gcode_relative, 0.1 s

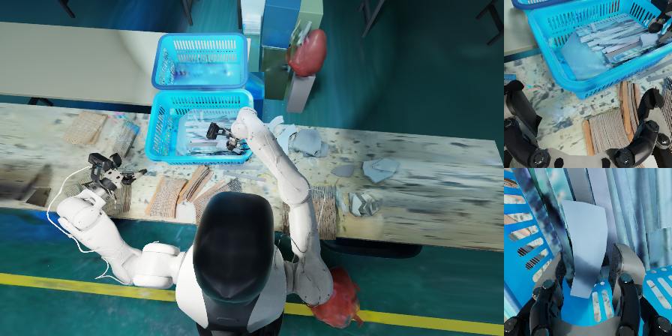R 539 98 143, 5 37 -93, 99 -14 0, 53. L 358 449 283, 89 -37 -27, -38 -93 4, 120. Camera 77 -45 1072, 35 2 -94, 8 -100 1

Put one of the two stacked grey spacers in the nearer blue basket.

T1 G91 G1 X-0.8 Y-2.7 Z15.2 A-0.2 B-1.2 C0.4 S53.4
